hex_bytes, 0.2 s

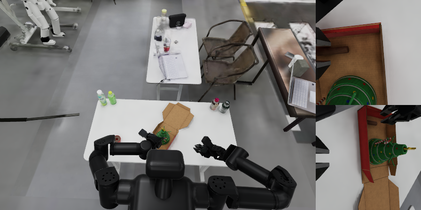R 288 1219 436, -56 71 43, 60 0 80, 15. L 5 1293 461, 7 100 7, 61 -9 79, 25. Camera 1376, 1 84 55, 100 -1 0

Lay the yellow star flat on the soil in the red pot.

800800800800800800DA280A81678C6FE90F91CB9F
